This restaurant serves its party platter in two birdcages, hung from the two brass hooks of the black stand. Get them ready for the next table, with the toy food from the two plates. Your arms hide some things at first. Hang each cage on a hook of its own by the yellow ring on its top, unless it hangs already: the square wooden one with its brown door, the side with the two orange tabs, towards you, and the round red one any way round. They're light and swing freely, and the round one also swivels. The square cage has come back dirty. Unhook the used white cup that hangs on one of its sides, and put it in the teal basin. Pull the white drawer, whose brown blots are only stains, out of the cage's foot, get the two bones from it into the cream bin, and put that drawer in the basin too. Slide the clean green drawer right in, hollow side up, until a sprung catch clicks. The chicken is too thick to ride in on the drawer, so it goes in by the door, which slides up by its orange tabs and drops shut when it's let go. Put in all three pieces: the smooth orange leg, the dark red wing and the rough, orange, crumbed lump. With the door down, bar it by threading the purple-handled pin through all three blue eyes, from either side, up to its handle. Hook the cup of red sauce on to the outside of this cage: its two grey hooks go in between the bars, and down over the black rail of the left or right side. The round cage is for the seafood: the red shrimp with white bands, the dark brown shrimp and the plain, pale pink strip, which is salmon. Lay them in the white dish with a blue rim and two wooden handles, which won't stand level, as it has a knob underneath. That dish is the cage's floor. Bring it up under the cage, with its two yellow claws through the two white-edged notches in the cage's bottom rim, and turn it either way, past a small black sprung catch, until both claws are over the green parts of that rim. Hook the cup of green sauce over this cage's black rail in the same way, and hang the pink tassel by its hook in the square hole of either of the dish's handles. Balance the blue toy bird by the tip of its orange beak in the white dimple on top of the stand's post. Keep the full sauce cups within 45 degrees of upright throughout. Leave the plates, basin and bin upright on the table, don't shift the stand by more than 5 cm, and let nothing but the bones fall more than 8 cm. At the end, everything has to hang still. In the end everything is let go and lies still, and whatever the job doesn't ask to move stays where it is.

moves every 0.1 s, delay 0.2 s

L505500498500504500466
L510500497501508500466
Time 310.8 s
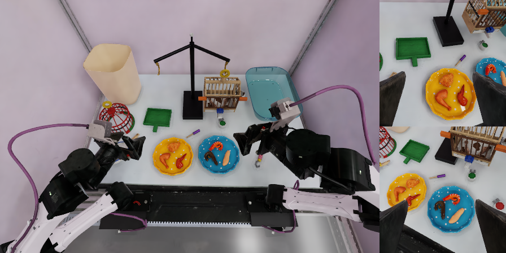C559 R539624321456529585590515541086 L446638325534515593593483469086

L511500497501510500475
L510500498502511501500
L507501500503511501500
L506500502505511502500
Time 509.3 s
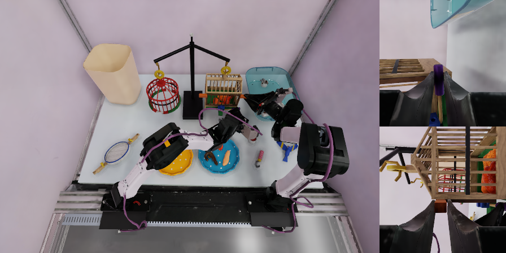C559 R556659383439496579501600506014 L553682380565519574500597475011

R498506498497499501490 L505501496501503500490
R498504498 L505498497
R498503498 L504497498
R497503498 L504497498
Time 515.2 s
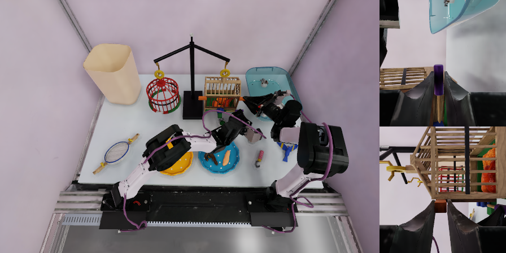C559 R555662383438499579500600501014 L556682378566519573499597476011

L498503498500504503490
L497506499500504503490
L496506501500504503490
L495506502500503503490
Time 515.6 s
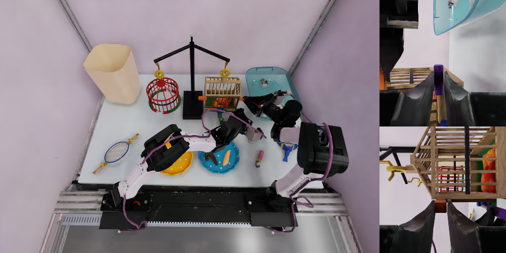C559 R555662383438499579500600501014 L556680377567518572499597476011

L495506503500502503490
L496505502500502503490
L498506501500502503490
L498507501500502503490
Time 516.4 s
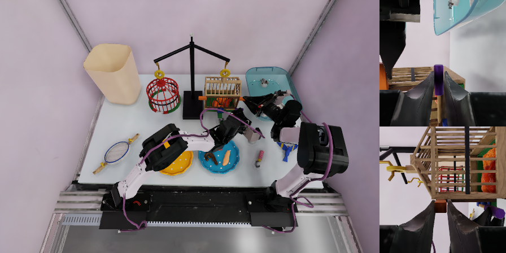C559 R555662383438499579500600501014 L555679377568519571498597477011

L500503500
L501502500
L500502499
L500502500
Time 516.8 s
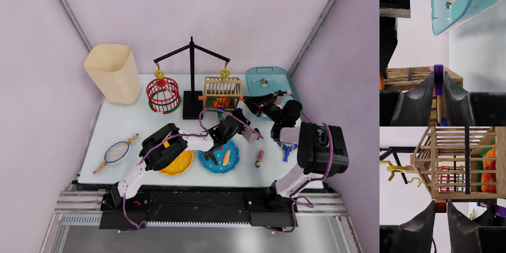C559 R555662383438499579500600501014 L555680378568520570496597477011

L500502500
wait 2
L500502500
L500503500
L499504500
L499505500
L499506500
L499506500
L499507501
L499508501
L499508501
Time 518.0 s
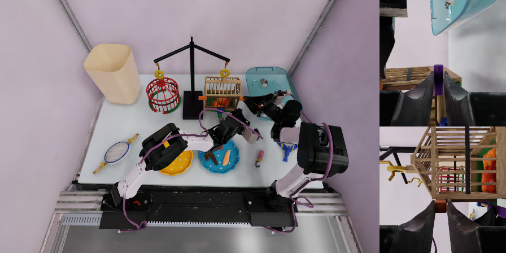C559 R555661383438499579500600502014 L555681377568520570496597477011

L499509501
L498509501
L499509501
L499509501
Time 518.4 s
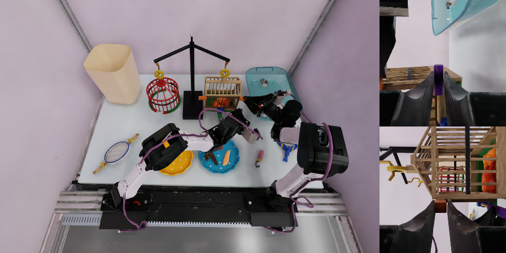C559 R555661383438499579500600502014 L555681377569519570496597477011

L499509501
L499509501
L499509501
L500509501
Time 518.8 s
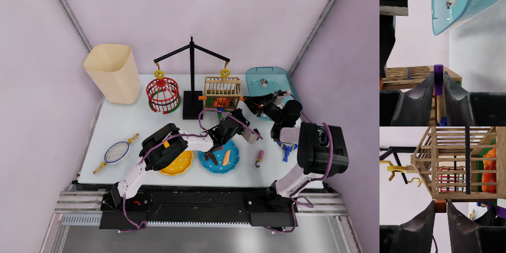C559 R555661383438499579500600502014 L555681377569519570497597477011

L500509500
L500509500
L500507499
L500504499
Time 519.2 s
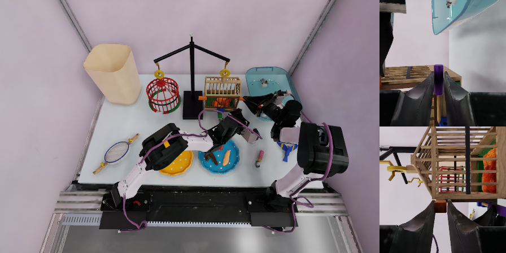C559 R555661383438499579500600502014 L554681378568519570497597477011

hold
hold
hold
hold
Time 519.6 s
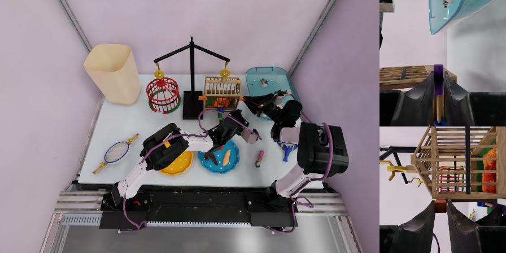C559 R555661383438499579500600502014 L554683378568520570496597477011

hold
L500500500
L499500500
hold
L498499500
L498498500
L498497501
L498496501
L497494502
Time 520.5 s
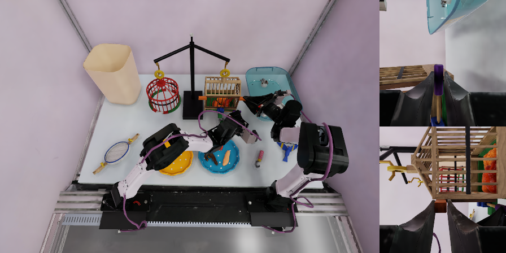C559 R555661383438499579500600502014 L554684377568521570495597476011

L496494502
L496494502
L495494502
L494494502
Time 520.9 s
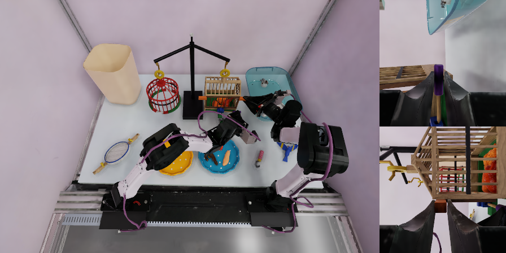C559 R555661383438499579500600502014 L554684377569520570495597477011

L493494502
L492494503
L492494503
L492495503
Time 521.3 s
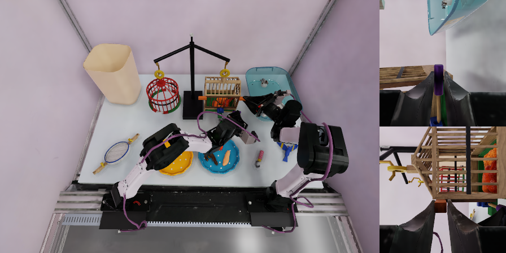C559 R555661383438499579500600502014 L553684377570519569495597478011

L492494503
L492494503498497500490
L492494504498497500490
L492494504498497500490
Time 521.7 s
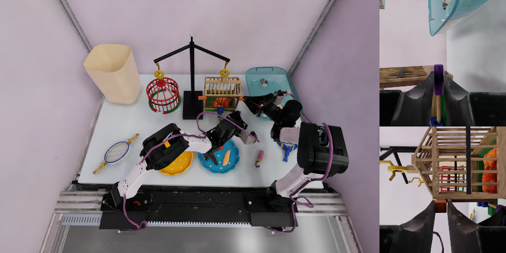C559 R555661383438498579500600502014 L553684377570518569496598478011

L493495503
L493495503
L495495504
L496495504
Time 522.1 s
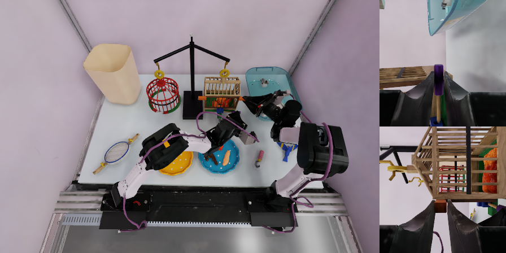C559 R554661383438498578500600502014 L553684377570520569495597477011

L497496503
L500497501
L500497501
L500498500
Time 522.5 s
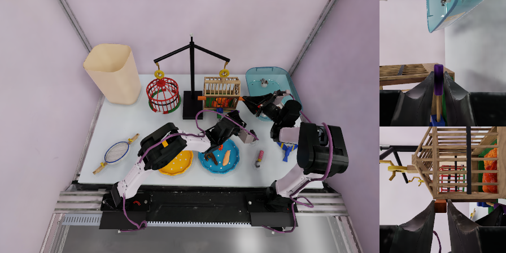C559 R554661383438498578500600502014 L552684377569521569495597476011

L500498500
L501497500
L501498500
L502498499
L504498498
L504498498
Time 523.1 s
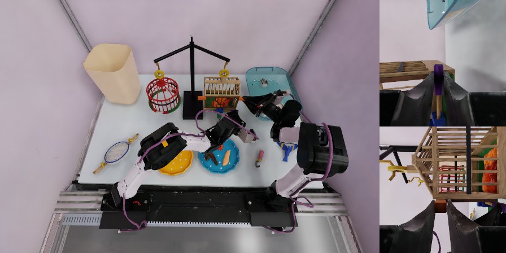C559 R554661383438498578500600502014 L551684378567521571496597476011

L504498498
L504496498501503499490
L503495498
L501494498
L500495498
L498495498
L496495499
L496494499
L496494499
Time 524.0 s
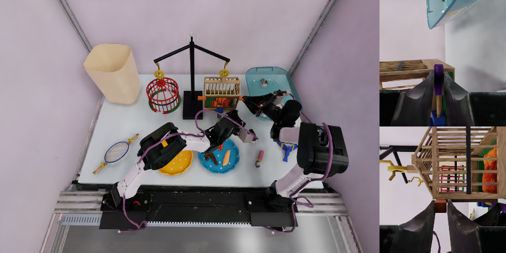C559 R554661383438498579500600502014 L550684378567521571495597476011

L495495499
L495495499
L495495499
L496495499
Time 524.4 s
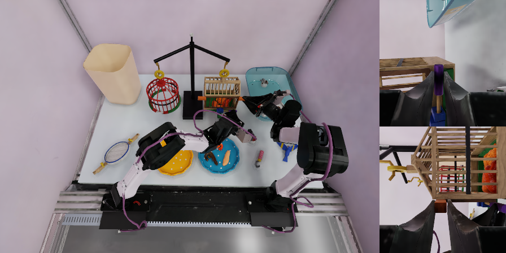C559 R554661383438499579500600502014 L548684378568521571495597475011

L496495499
L496495499
L496495499
L495495499
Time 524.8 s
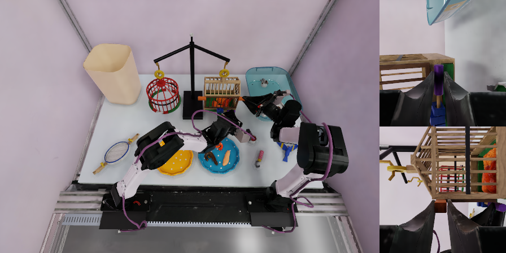C559 R554661383438499579500600502014 L547684378567521571495597475011

L495495499
L495495499
L496496499
L496497499
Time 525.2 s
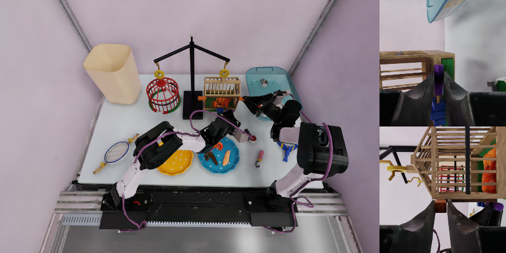C559 R554661383438499579500600502014 L545684378567521571496597475011

L497497499
L498498499
L499498499
L499498499
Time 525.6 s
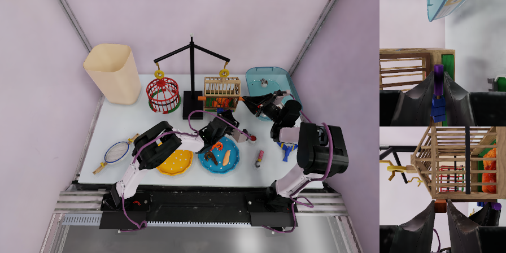C559 R554661383438499579500600502014 L544684378568521571496597475011

L499498499
L500498499
L500498499
L501498499
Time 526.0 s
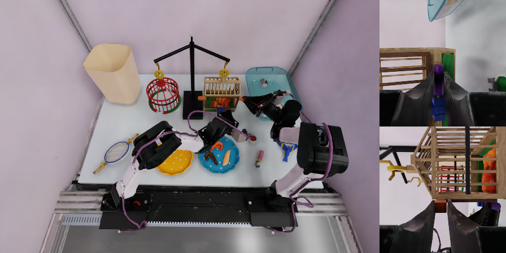C559 R554661383438499579500600502014 L543684378568520571496597476011

L501498499
L501498499
L501498499
hold
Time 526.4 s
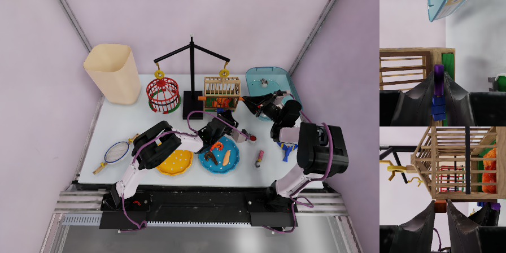C559 R554661383438499579500600502014 L543684378568520570496597476011

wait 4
L500499499
L499499499
L498499499
L498499500
hold
hold
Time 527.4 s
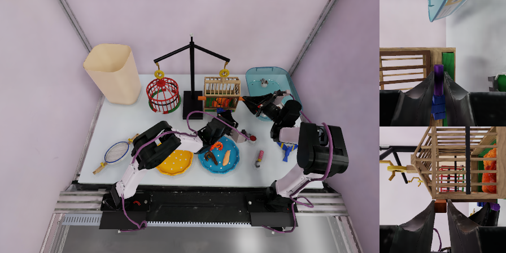C559 R554661383438499579500600502014 L543683378569520570496597477011

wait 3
L499500501500500500515
L500500500500500501515
L500500500500499501514
hold
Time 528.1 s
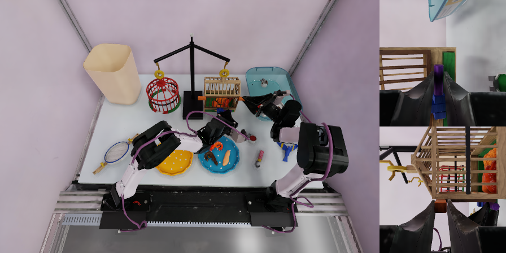C559 R554661383438499579500600502014 L542683378569520570496597477017

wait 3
L502500497500500500500
L504499494
L504498492
L503497491
L504496485
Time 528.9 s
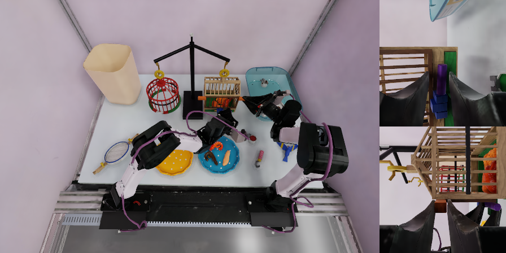C559 R554661383438499579500600502014 L542683378569519570496597477024

L504497482
L502500485
L500504487
L499507489
